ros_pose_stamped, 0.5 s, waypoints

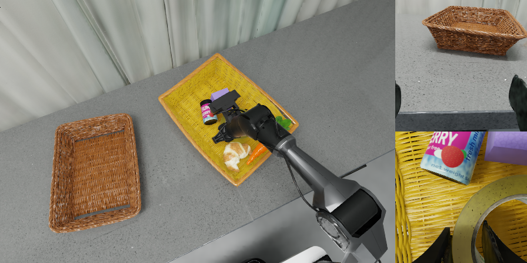R 482 -218 43, 35 5 -94, 14 -99 0, 24. L 181 275 69, 99 -8 -13, -8 -100 2, 98. Camera 225 4 760, 37 -18 -91, -43 -90 0
right_pose: {position: {x: 0.4822, y: -0.2180, z: 0.0427}, orientation: {x: -0.981, y: -0.069, z: -0.179, w: 0.011}}
right_gripper: {position: 0.0238}
left_pose: {position: {x: 0.1810, y: 0.2753, z: 0.0694}, orientation: {x: 0.753, y: -0.024, z: 0.657, w: 0.032}}
left_gripper: {position: 0.0980}

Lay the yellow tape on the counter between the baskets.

right_pose: {position: {x: 0.4585, y: -0.1813, z: 0.1404}, orientation: {x: -0.967, y: -0.103, z: -0.232, w: 0.026}}
right_gripper: {position: 0.0008}
